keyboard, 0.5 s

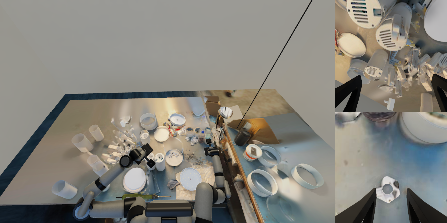R 349 1203 620, -7 87 50, 99 -1 15, 38. L -187 917 447, -1 94 35, -72 23 -65, 89. Camera 1234, -2 72 69, 100 2 0

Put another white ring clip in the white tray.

R> d1 f12 x1
